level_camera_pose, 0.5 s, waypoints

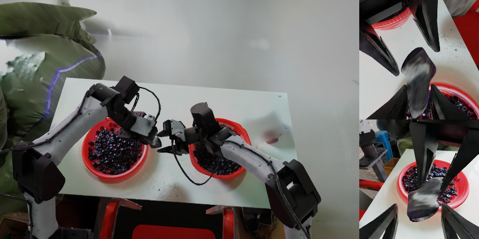R -57 762 274, -93 34 -10, -11 1 99, 55. L -106 760 290, 51 82 -24, -40 -2 -92, 31. Camera 909, 1 90 43, 100 -1 0
R486690318407534490489501599055 L474690322551582476460498408031

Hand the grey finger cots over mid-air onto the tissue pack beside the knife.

R484692319407536492492501600056 L473690323551582476460498408018
